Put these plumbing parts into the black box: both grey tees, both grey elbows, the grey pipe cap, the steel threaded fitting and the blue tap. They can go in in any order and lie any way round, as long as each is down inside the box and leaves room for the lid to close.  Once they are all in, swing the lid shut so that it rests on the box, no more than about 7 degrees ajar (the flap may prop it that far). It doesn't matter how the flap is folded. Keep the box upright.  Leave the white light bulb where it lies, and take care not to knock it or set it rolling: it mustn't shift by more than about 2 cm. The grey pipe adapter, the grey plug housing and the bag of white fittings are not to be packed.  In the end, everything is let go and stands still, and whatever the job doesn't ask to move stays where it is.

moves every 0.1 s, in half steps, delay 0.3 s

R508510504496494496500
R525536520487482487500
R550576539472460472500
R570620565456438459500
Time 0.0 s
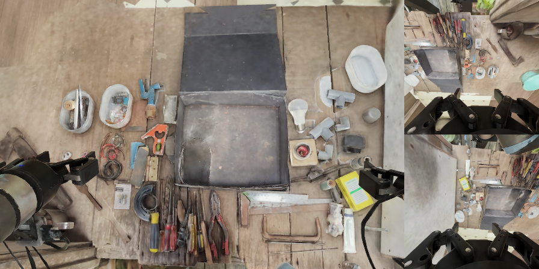C575 R572649275501587549400502499087 L423649281500586550400499502087

R579660585445418446500
R576686601438404440500
R563696606436398440500
R546682599439404444500
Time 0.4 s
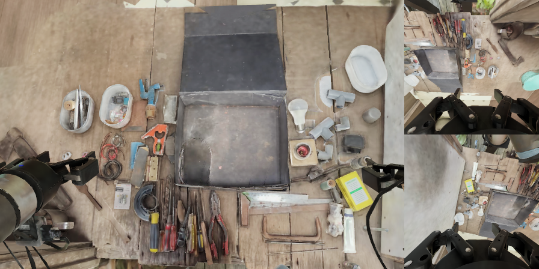C575 R578659281505593538403513480087 L423649281500586550400499502087

R529646578451424457500
R515598553466448472500
R508558531479470483500
R503530516491484491500
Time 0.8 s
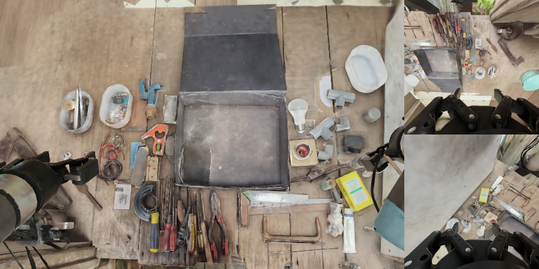C575 R585679292515597519421524443087 L423649281500586550400499502087

R501514508496492496500
R502506504
R500504502
hold
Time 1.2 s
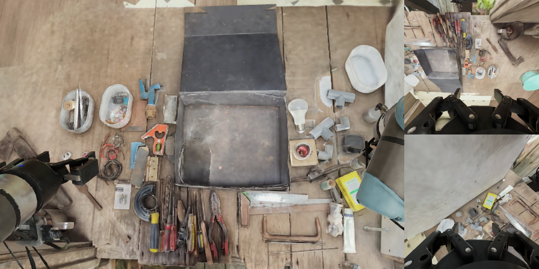C575 R587688296522597511434523428087 L423649281500586550400499502087

hold
hold
hold
R507510508496496498500
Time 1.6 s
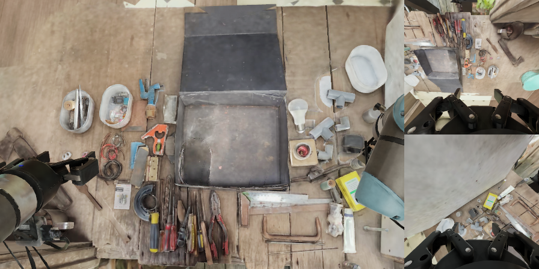C575 R587688297522597511435523427087 L423649281500586550400499502087

R528536536491484489500
R555578574483468479500
R583624613474450468500
R599674643463436458500
R581648617468446466500
R579678621462440462500
R571698615458438461500
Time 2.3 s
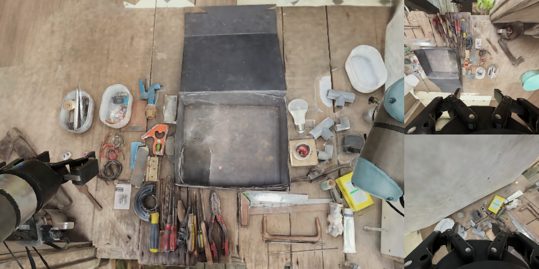C575 R594699306530595507449522417087 L423649281500586550400499502087

R563714608454434459500
R552708593456438461500
R536670568464452470500
R521616543475468478500
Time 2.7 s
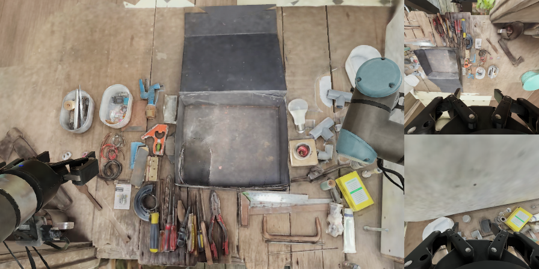C575 R604722321544590502476514404087 L423649281500586550400499502087

R512568525485482487500
R507536512492490494500
R504516506496496498500
R502506504
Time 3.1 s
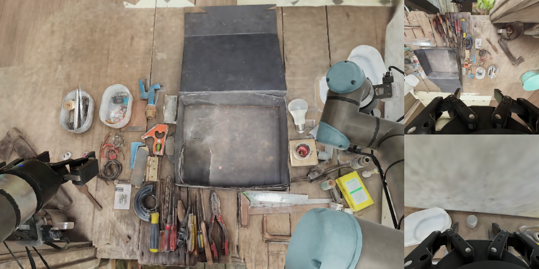C575 R608740328554584499495502400087 L423649281500586550400499502087

hold
hold
hold
hold
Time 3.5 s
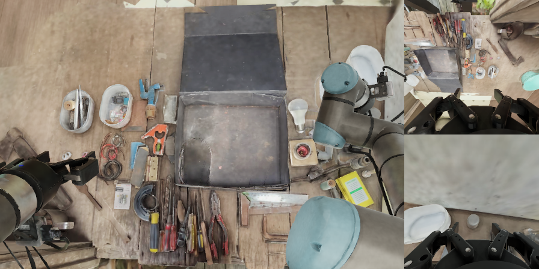C575 R608743329556583498498500400087 L423649281500586550400499502087

R502508504500500500471
R504514504500500500471
R510524505500500500471
R516528503
R520532501502500500488
